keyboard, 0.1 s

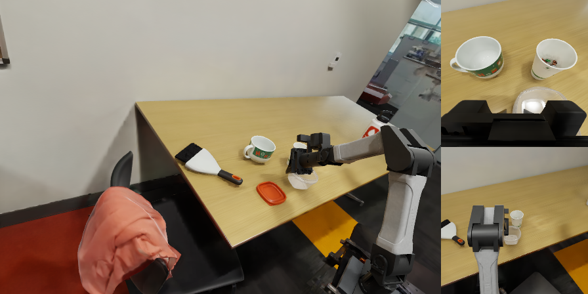R 492 597 811, -12 72 69, 99 1 17, 38. Camera 656, 16 56 82, 96 -28 0

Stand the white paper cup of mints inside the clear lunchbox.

> f1 x1
